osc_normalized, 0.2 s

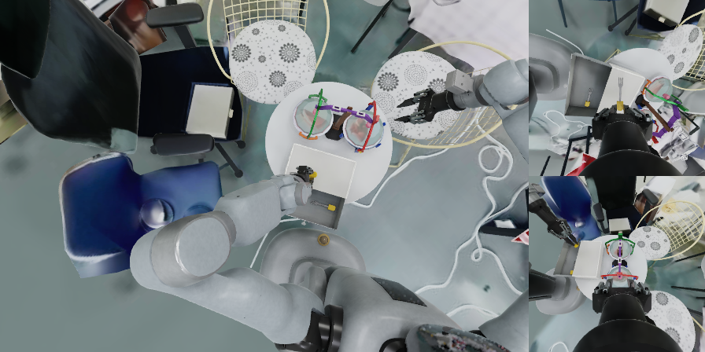R 603 -22 270, 1 41 -91, 100 -5 -1, 44. L 374 192 160, 35 -34 -87, 92 27 27, 19. Camera 221 327 1141, 12 2 -99, 20 -98 0

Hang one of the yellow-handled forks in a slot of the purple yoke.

[0.000, 0.000, 0.000, 0.000, 0.000, 0.000, 0.11, 0.107, 0.007, 0.081, -0.134, -0.102, 0.131, 1.00]
